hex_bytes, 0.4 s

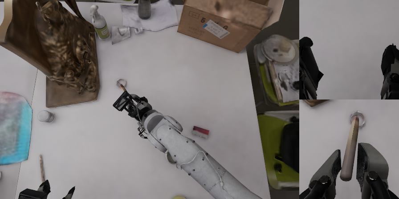R -78 737 184, -54 59 60, 65 -17 74, 19. L -314 698 -143, 14 64 76, 98 0 -18, 80. Camera 940, 0 97 25, 100 0 0

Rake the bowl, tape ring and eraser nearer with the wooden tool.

7C675C6F284A76D80CFF9800800800800800800553
